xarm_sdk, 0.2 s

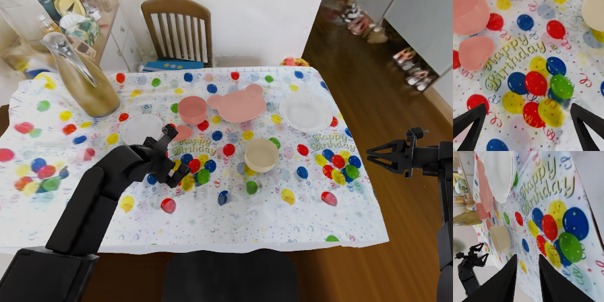R 512 -404 89, 40 71 -58, -29 -50 -81, 25. L 494 172 80, 46 -39 -79, -65 -76 0, 99. Base. Camera 219 23 605, 51 0 -86, 1 -100 0
right.set_servo_cartesian([511.5, -403.7, 88.9, -125.5, 0.3, -29.9])
right.set_gripper_position(211)
left.set_servo_cartesian([493.7, 172.0, 80.4, 179.9, -37.4, -40.2])
left.set_gripper_position(844)
base.move(0.0, 0.0, 0.0)

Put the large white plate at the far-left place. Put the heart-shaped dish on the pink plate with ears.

right.set_servo_cartesian([511.3, -403.8, 88.7, -125.5, 0.3, -29.9])
right.set_gripper_position(212)
left.set_servo_cartesian([493.9, 172.3, 80.2, 179.8, -37.4, -40.1])
base.move(9.4, 1.6, 0.0)
